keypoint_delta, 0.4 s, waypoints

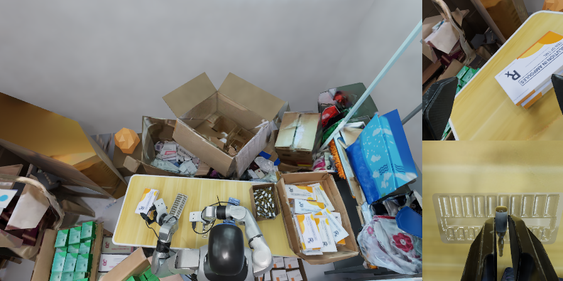R -33 1204 297, -13 99 -1, 4 2 100, 9. L -321 1105 338, -79 36 50, 62 48 63, 81. Camera 1249, 0 82 57, 100 0 0

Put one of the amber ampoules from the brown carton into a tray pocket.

R501511503501501508500500493 L500500500503501503497496498
